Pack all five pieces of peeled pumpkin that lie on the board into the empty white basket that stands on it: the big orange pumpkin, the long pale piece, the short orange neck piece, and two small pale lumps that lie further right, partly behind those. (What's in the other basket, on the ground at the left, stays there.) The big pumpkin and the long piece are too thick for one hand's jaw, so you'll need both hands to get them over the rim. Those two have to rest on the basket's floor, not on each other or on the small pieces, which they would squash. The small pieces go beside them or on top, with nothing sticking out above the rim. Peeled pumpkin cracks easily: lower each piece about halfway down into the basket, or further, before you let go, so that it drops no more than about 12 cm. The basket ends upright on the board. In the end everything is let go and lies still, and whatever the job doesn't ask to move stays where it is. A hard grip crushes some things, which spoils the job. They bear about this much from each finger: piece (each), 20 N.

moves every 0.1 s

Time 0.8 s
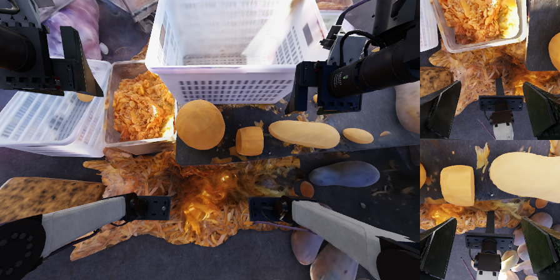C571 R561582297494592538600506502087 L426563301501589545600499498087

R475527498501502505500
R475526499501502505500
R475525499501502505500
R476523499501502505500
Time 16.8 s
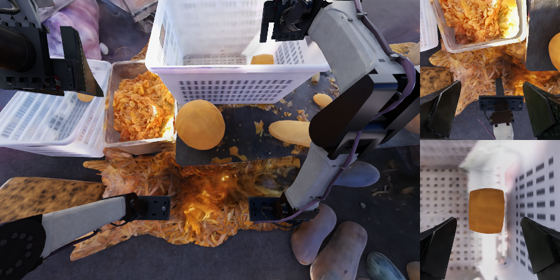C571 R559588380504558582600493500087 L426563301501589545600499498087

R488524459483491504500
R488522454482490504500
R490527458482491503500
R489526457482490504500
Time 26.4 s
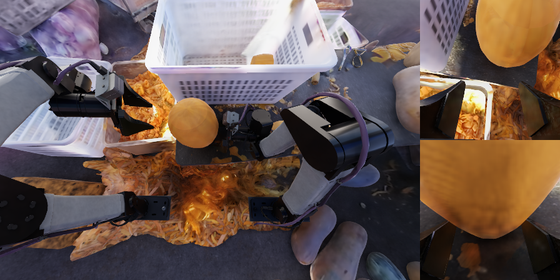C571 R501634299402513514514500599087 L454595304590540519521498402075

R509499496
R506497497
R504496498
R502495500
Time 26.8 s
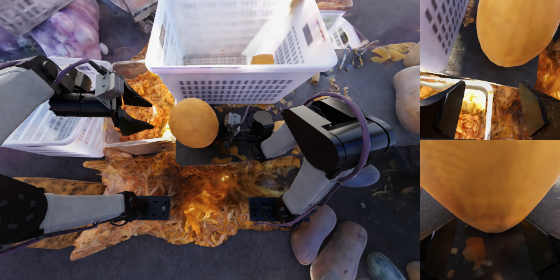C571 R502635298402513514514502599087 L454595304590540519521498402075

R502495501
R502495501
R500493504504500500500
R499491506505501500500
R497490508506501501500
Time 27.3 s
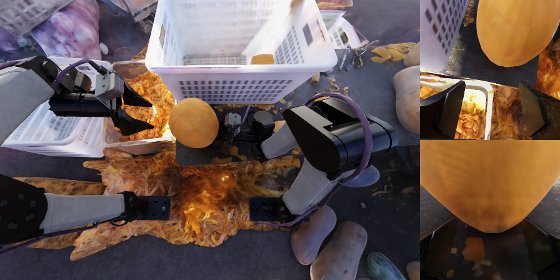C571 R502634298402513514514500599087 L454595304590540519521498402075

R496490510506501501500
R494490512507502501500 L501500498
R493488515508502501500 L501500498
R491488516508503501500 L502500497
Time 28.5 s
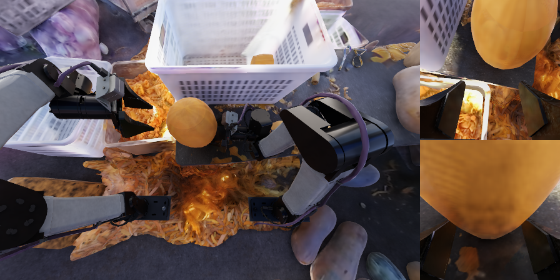C571 R500633300402512514514497599087 L454595303590540519522497402075

R506500497
R504500496
R503499497
R501498499
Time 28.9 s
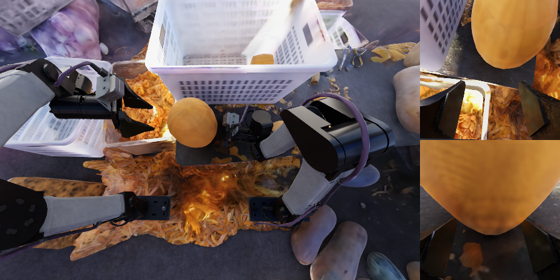C571 R501634299402513514514499599087 L454595303590540519522497402075

R500497501
R500497500
R513491499
R525485497
R535482497502499495500
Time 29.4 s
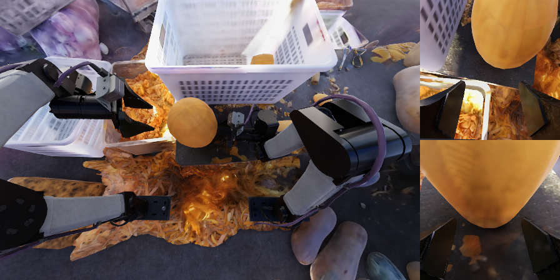C571 R506630300402512516515496599087 L454595303590540519522497402075

R536486495501498489500
R530496491499496482494
R525506490496496476494
R527512488494496472489
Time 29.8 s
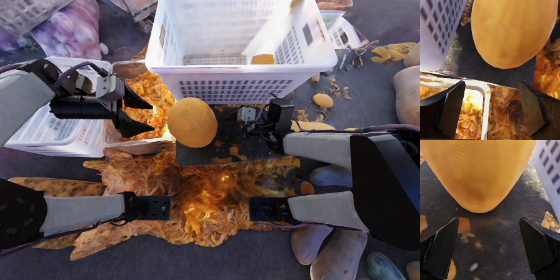C571 R514624301404523516513486598081 L455595303590540519522496402075

R532511487495498468492
R537509487496499466490
R539509485497498465494
R538511484496498466491
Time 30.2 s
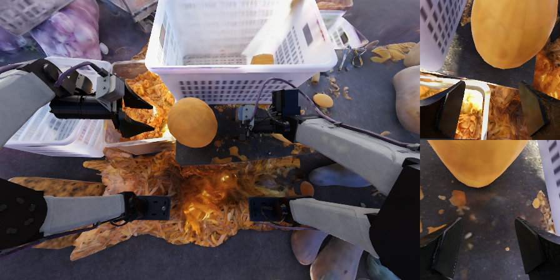C571 R523624302414548517507479598068 L455595303590540519522496402075

R538510485496498467494
R538507488497499468492
R538503491499499468495
R538502493500499468494
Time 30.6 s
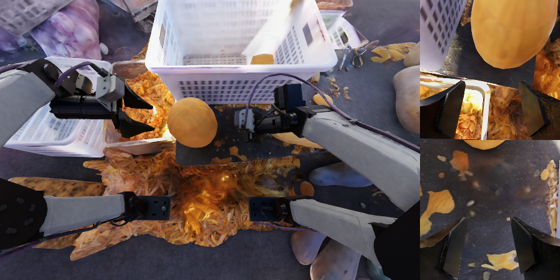C571 R533625300431570517500477597059 L455595303590540519522496402075

R538502494501499468500
R537502495501498468500
R536502495501498468500
R536502497502498468500
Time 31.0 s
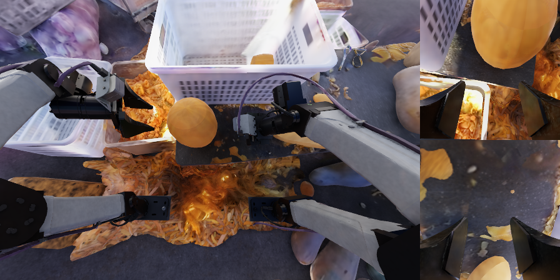C571 R543627300453586518493475597057 L455595303590540519522496402075

R537502498503498467500
R538504499503498467500
R539506499503499467500
R537508497503499468500
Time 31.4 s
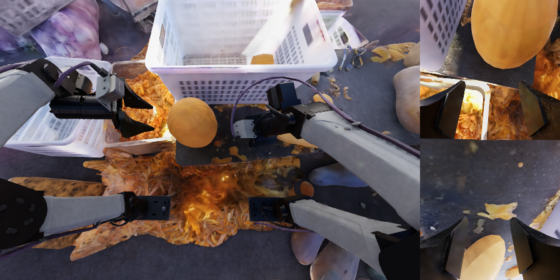C571 R551628301477595522484474595057 L455595303590540519522496402075

R534511496502499469500
R531513496502500473500
R530512500503500476500
R527514503501500483500
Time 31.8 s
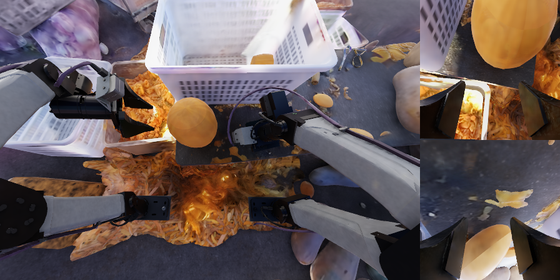C571 R558631299497597524477476594057 L455595303590540519522496402075

R524516506500500487500
R522512510500500491500
R523509511500501492500
R522503510501501492500
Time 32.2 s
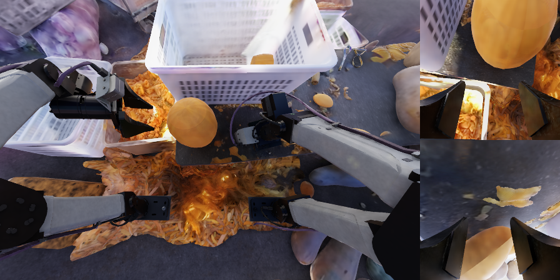C571 R563635302501597526476475594057 L455595303590540519522496402075

R521499509501502490500
R521495509502503489500
R524493510503504488500
R528492513503504487500
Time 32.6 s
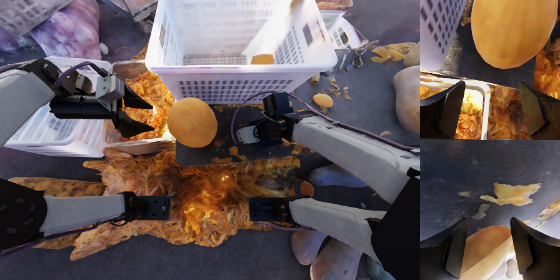C571 R563635303502596527476475594057 L455595303590540519522496402075

R532491516504504486500
R536491519504505486500
R538490519503505487500
R540490519502505487500
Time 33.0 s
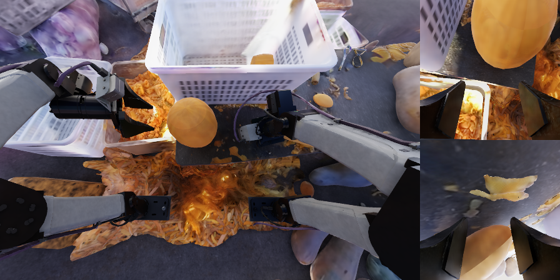C571 R567635307503596529476472593057 L455595303590540519522496402075

R540489518502504487500
R539489518501504487500
R538489519501503487500
R534490516501503487500
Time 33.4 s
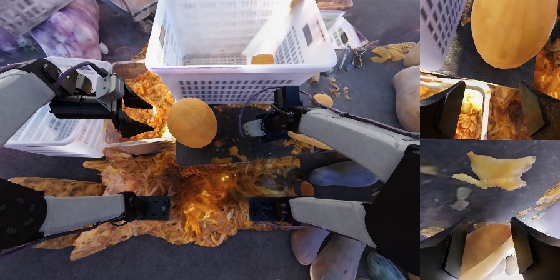C571 R571635311503595530477472593058 L455595303590540519522496402075

R532490514501503487500
R531491513501503488500
R532490515501504488500
R531490513501504488500
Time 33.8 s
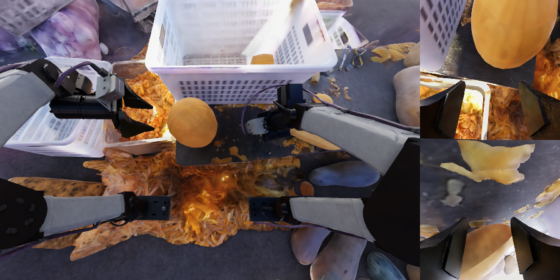C571 R573635313504595530477472593057 L455595303590540519522496402075

R531490513501504488500
R530490513501503488500
R531490514501504489500
R531490514501504489500
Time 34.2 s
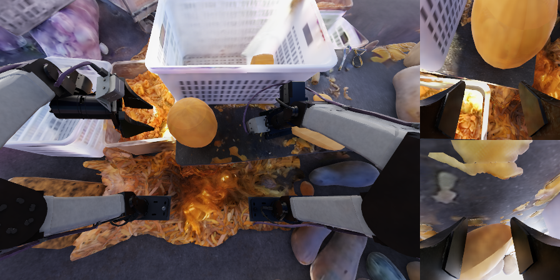C571 R575634314504595530476472593057 L455595303590540519522496402075

R529490512501504489500
R526491510501504489500
R525491508501504489500
R524491508501504489500
R524491508501504489500
R524491508501504489500
R524491508501504489500
R524491508501504489500
R512489500501503491500
R499486492500501493500
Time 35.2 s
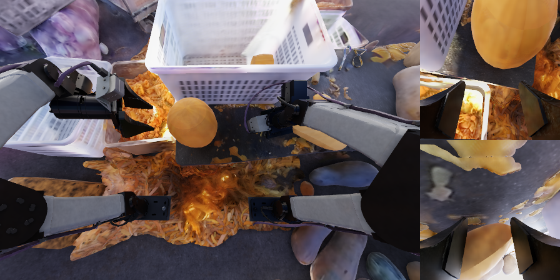C571 R576634315504595530476471593057 L455595303590540519522496402075

R494485488500501494500
R482481483500501500500
R473483478497502507500
R474489475494502509500
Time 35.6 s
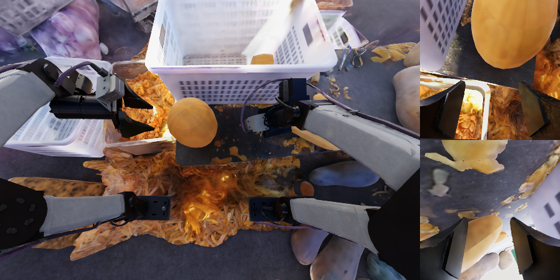C571 R570628314502593536475466591057 L455595303590540519522496402075

R474491476492503515507
R474489478491504519507
R470485481491505523510
R467478485492505525506
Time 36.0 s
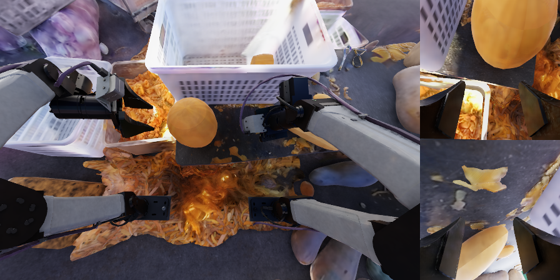C571 R562626309485594530482468593067 L455595303590540519522496402075

R466475487493505527508
R466475485492505528505
R465475484492505528509
R464474484492505528506
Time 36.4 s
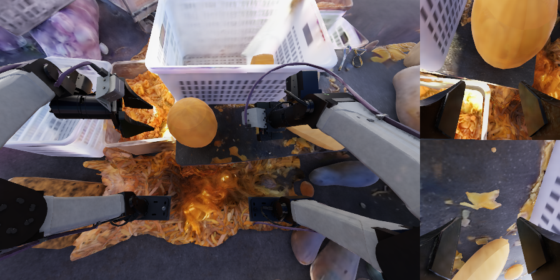C571 R553621307462589527494468595077 L455595303590540519522496402075

R463473485492505529509
R464472486492505529505
R464471487492505529506
R463470487492504529500
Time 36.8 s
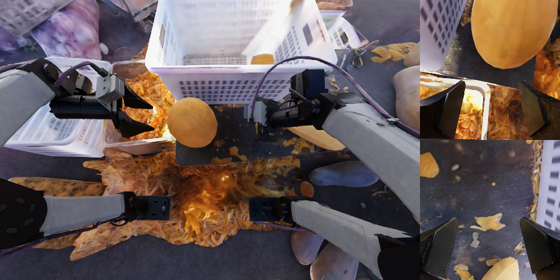C571 R543616304441577525505473596085 L455595303590540519522496402075

R463469487492504530500
R463470487492504530500
R463472486492504530500
R463475486492504530500
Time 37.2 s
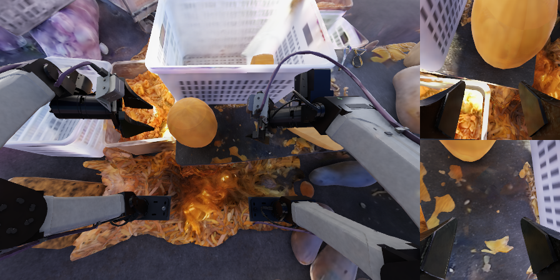C571 R533610300423560524515480597086 L455595303590540519522496402075

R463475487492503530500
R463473489493503530500
R462471490494502530500
R462470491495501530500
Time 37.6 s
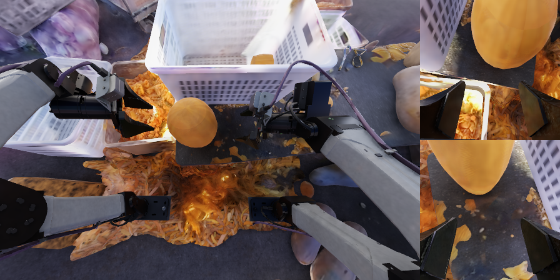C571 R524606296411539526524492597086 L455595303590540519522496402075

R467470495496501526500
R471470497497500523500
R480474501499500516500
R488479501500500511500
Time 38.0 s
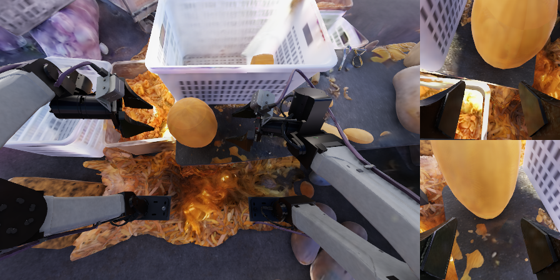C571 R517601295406522526527500596086 L455595303590540519522496402075

R493484502500499506500
R495489500500499504500
R495493499
R496495498
